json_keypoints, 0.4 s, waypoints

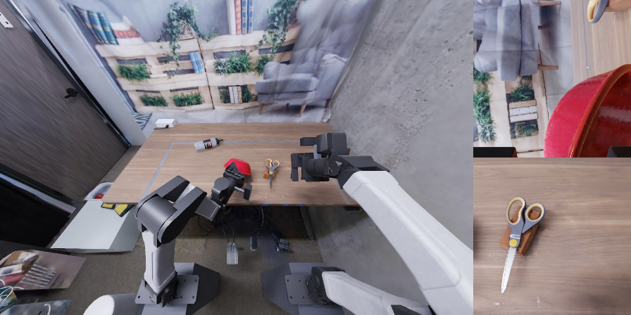R 327 -249 188, 64 0 -77, 0 -100 0, 74. L 454 37 119, 90 -44 -4, -2 3 -100, 21. Camera 19 8 642, 68 1 -73, 0 -100 -2
{"right": {"points": [250.1, -248.9, 280.4, 326.8, -202.1, 188.0, 326.9, -296.1, 188.3]}, "left": {"points": [346.7, 89.6, 122.9, 453.9, 37.5, 98.3, 454.9, 36.2, 138.9]}}

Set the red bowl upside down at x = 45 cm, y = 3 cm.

{"right": {"points": [250.6, -247.7, 280.7, 327.4, -202.2, 187.7, 326.7, -296.2, 188.7]}, "left": {"points": [331.0, 97.3, 130.5, 430.4, 49.3, 72.1, 443.1, 43.1, 139.7]}}
